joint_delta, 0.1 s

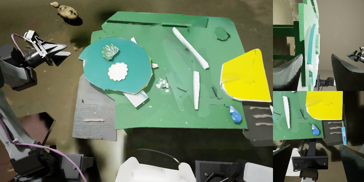R joints -12 85 110 -87 -5 -10, 273 -358 301, 46 -1 -89, -1 -100 1, 87. L joints 25 140 59 70 73 -78, 442 325 26, 66 -75 -5, 1 -6 100, 52. Camera 57 -5 714, 31 4 -95, 5 -100 -3

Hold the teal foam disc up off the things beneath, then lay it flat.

L489538525536523459499
